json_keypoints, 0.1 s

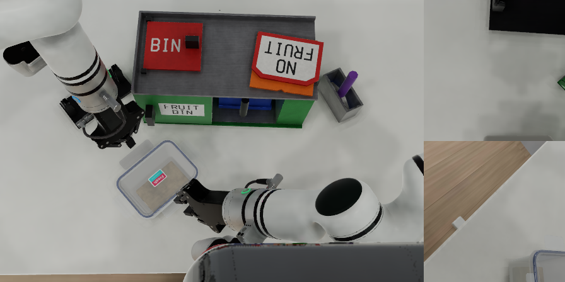R 231 80 105, 21 54 -81, 63 56 54, 21. L 337 176 104, -15 -14 -98, 67 -74 0, 0. Camera 101 44 791, 32 -1 -95, -2 -100 0
{"right": {"points": [205.2, 15.0, 201.9, 218.1, 68.8, 93.4, 243.8, 91.7, 115.6]}, "left": {"points": [355.3, 193.4, 221.7, 343.5, 168.8, 104.4, 330.2, 183.7, 104.3]}}

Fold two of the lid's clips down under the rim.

{"right": {"points": [204.7, 28.6, 204.6, 214.8, 76.0, 92.9, 242.0, 100.6, 113.7]}, "left": {"points": [353.2, 190.6, 221.3, 340.6, 165.7, 104.1, 327.4, 180.7, 104.1]}}
